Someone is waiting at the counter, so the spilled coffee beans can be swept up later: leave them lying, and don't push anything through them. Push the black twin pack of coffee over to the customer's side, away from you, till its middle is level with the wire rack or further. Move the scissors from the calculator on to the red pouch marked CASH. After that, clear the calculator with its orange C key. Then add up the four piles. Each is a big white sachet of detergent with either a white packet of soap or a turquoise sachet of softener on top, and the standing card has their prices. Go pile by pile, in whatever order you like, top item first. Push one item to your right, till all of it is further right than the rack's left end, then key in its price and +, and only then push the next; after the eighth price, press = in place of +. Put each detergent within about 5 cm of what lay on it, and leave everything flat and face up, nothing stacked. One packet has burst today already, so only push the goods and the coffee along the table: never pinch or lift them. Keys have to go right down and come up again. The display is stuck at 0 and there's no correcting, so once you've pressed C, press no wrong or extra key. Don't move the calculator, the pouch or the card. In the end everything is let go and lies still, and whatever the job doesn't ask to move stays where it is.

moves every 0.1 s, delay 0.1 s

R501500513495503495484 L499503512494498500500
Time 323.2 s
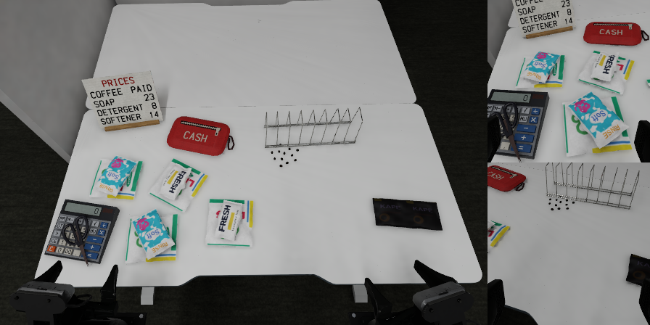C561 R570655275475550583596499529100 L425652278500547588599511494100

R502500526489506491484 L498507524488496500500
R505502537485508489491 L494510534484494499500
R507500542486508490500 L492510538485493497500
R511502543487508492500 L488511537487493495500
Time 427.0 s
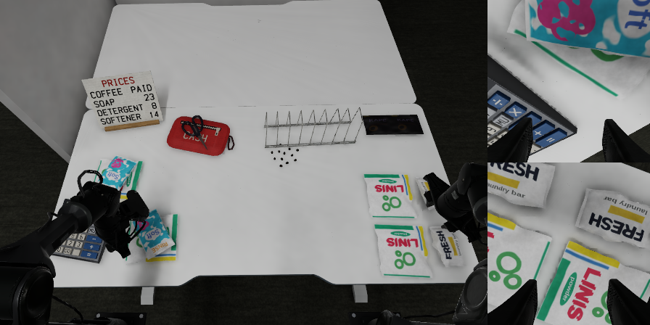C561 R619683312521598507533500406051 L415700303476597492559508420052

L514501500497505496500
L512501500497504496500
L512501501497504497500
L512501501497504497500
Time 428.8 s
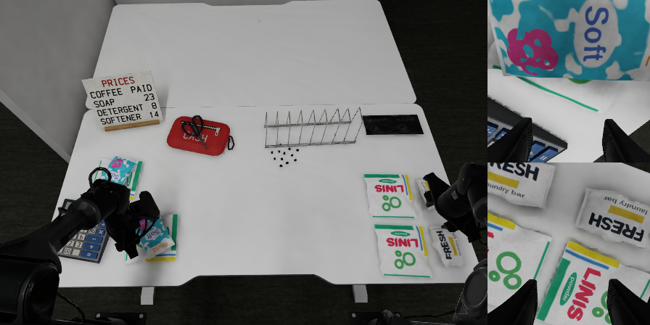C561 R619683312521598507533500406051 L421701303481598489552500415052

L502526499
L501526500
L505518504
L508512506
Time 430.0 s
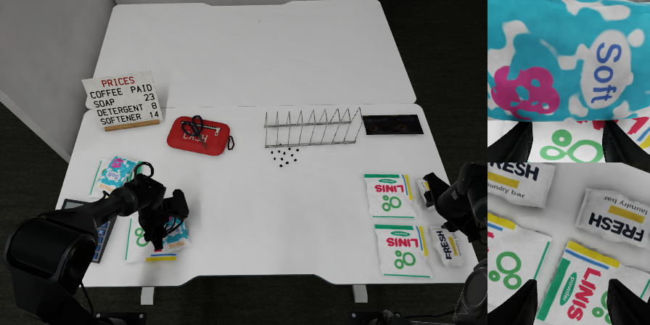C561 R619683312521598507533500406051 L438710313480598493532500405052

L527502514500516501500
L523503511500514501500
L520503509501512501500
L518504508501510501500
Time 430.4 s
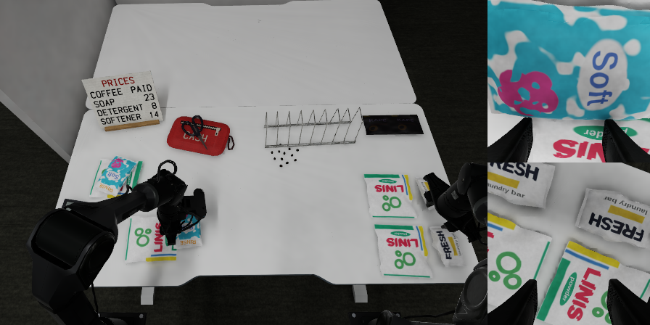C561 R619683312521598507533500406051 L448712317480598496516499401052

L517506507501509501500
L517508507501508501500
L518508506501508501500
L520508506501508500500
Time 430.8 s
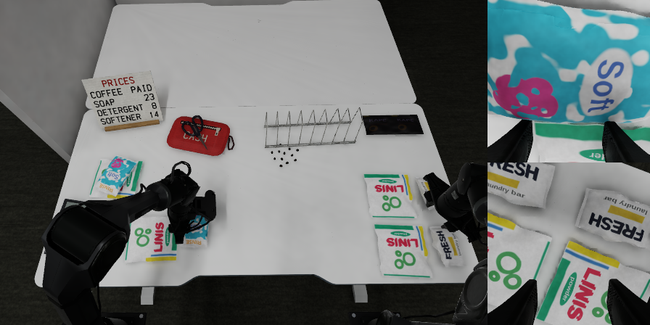C561 R619683312521598507533500406051 L454713318478598498506499400052

L527507505501509500500
L534507505501510499500
L541506504501511499500
L545506503501511499500
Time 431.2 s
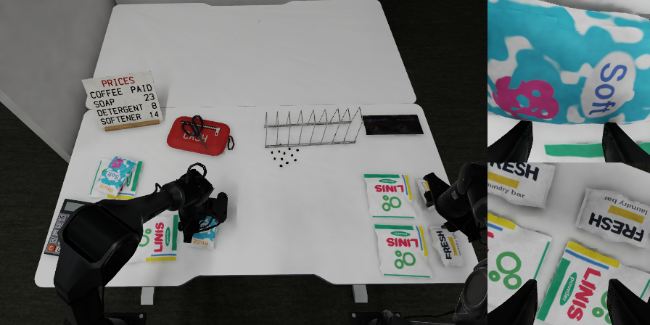C561 R619683312521598507533500406051 L461713320477597500495499400052

L547507501501510498500
L548507499500509498500
L548507497500508497500
L548507494500507497500
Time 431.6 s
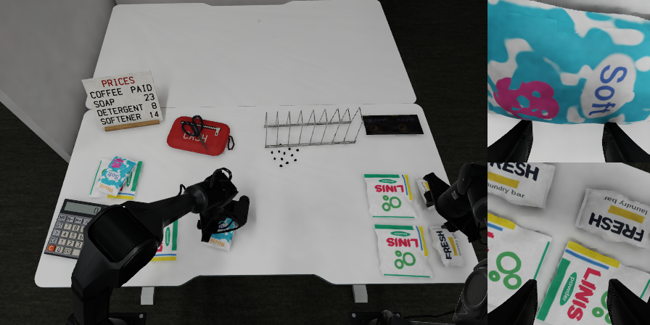C561 R619683312521598507533500406051 L475713320477597503483500401052

L548507492499505495500
L548507491499504494500
L547507489498503493500
L547507488498503492500
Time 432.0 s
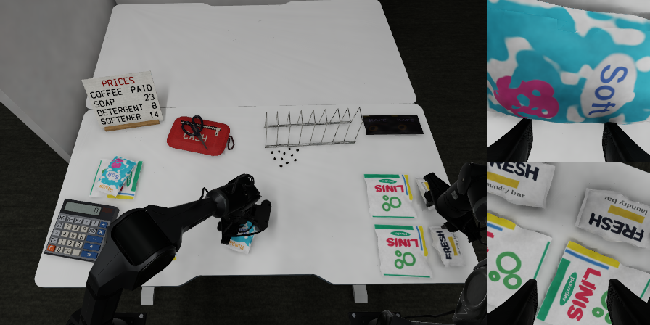C561 R619683312521598507533500406051 L490713318481598505476500403052

L547507487498502492500
L547507487498501492500
L546506487498500492500
L546505487498499492500
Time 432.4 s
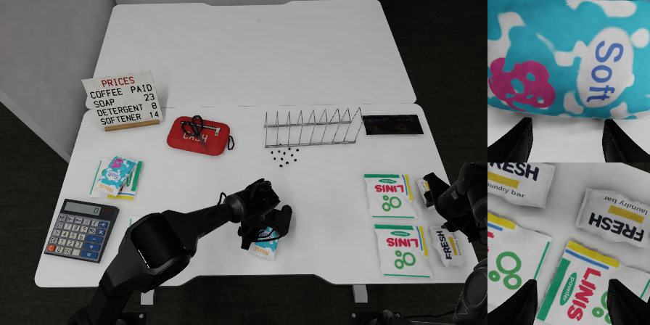C561 R619683312521598507533500406051 L505715314489599503473500404052

L545500489499498492500
L544497490499497492500
L543498488498496493500
L543498488498496493500
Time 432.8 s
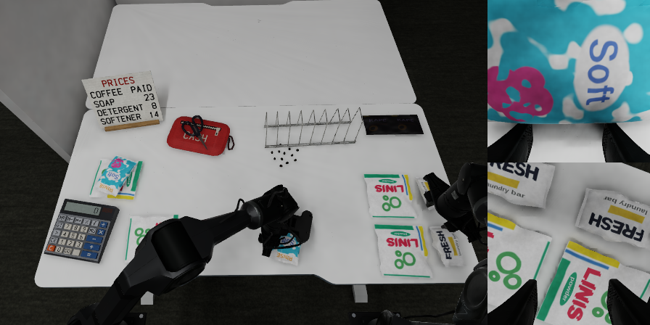C561 R619683312521598507533500406051 L520716310498600501473500404052

L543498488498495493500
L543497489498494492500
L543497489498493492500
L544497490499492491500
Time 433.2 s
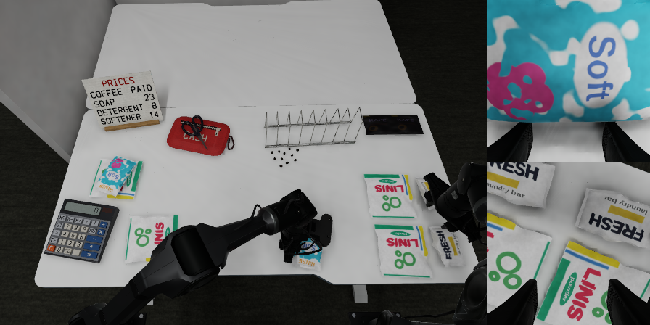C561 R619683312521598507533500406051 L534716306505600499477500403052

L544498490499491490500
L545497490499490489500
L543497492498489488500
L542497493498489487500
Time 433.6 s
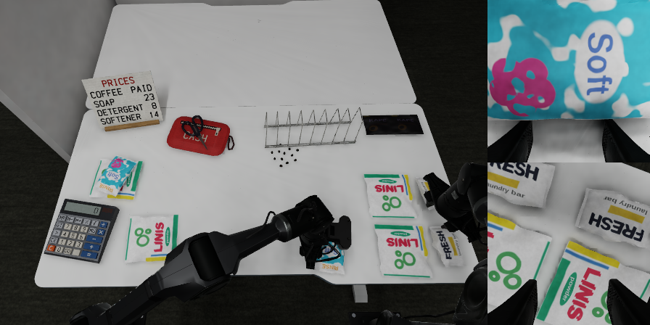C561 R619683312521598507533500406051 L548716302515599498485501401052

L535497495499490488500
L531497498500492488500
L525497500501493490500
L521498501501494491500
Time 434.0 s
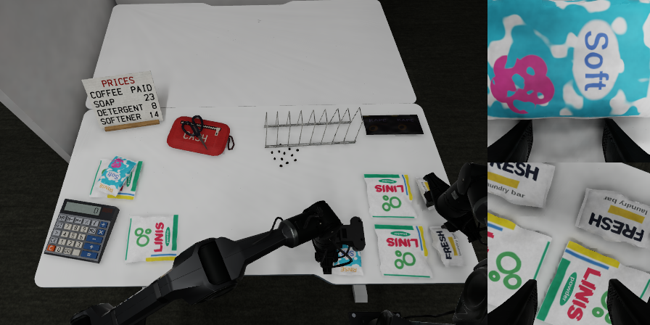C561 R619683312521598507533500406051 L557716300525597498494500400052

L511497501501496494500
L504495502500497496500
L494484502500498497500
L487474502
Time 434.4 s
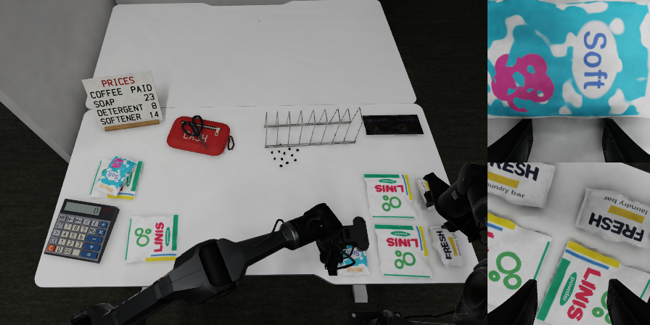C561 R619683312521598507533500406051 L560716299529596499497500400052

L485462503501499497500
L488453506502499496500
L495462508502498495500
L498476507502498496500
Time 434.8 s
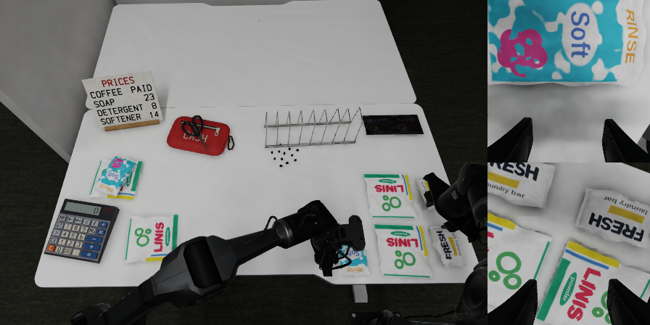C561 R619683312521598507533500406051 L555707298529596498497499400052

L498489505
L499493504
L501492505
L501491505
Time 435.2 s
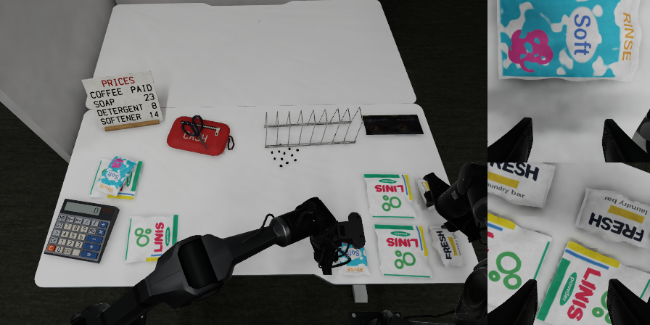C561 R619683312521598507533500406051 L554705298530595498497499400052

L501492505
L502493504
L502496503
L501499501
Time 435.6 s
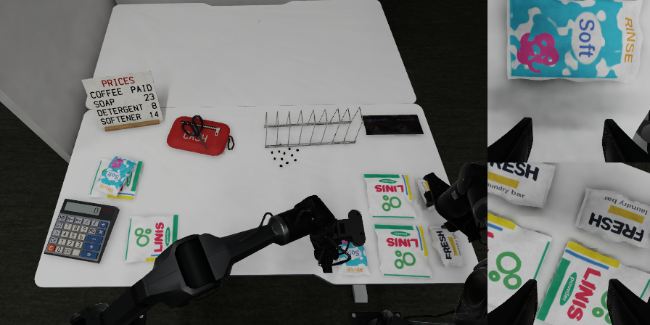C561 R619683312521598507533500406051 L554703299531595499498500400052

hold
hold
hold
hold
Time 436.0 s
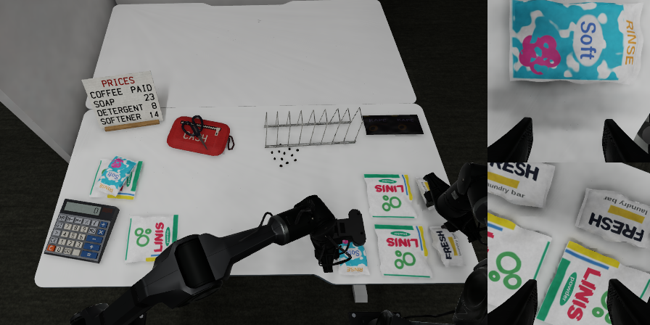C561 R619683312521598507533500406051 L555703300532595500498500400052

L486500500500498502500
L473499500500496504500
L462499501500494505500
L458499503500492505500
L457499504501492505500
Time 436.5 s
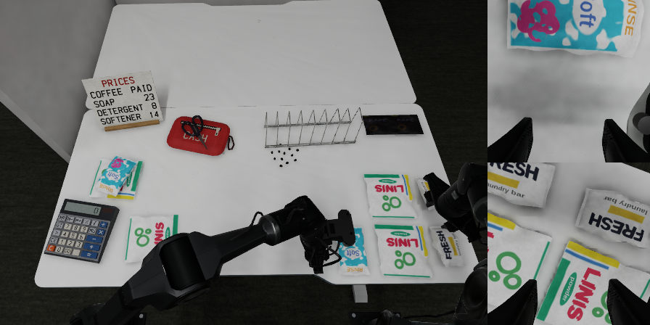C561 R619683312521598507533500406051 L546703299528596500502499400052

L456499504501492505500
L456499504501492505500
L456499504501492505500
L456500503501492505500
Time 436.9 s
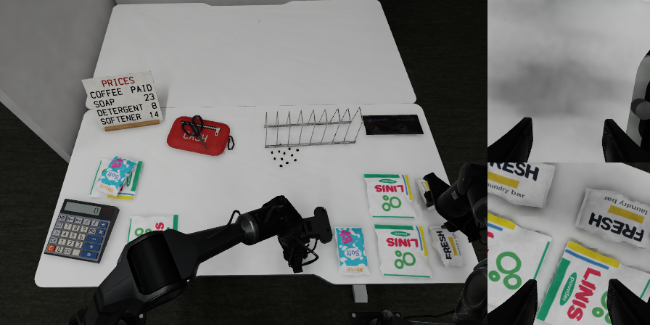C561 R619683312521598507533500406051 L531702300523597502511499401052

L456500503501492505500
L456500503501492505500
L456500503501492505500
L456500503500493506500
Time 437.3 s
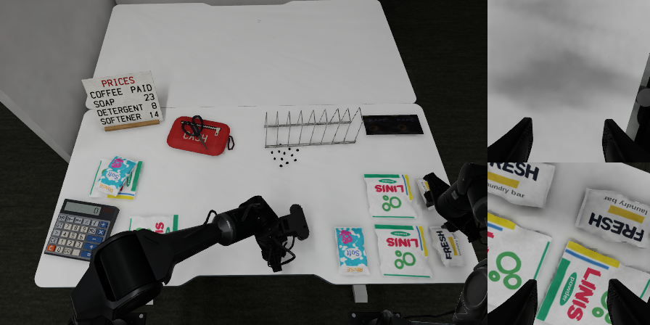C561 R619683312521598507533500406051 L517701300518598504520500402052

L455500503500493506500
L455500502500493506500
L454500502501492506500
L455500502501492506500
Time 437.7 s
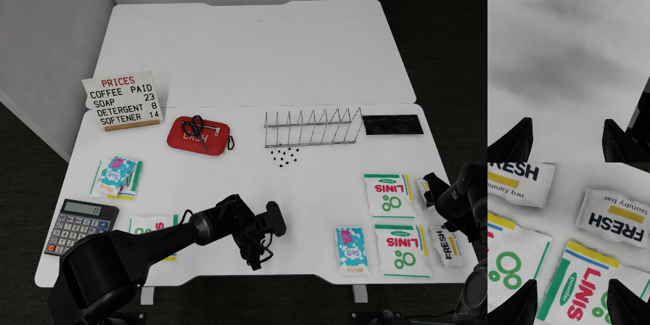C561 R619683312521598507533500406051 L502700301512599505528501404052

L455500502501493506500
L455500502500493506500
L454500502500493506500
L454500502500493506500
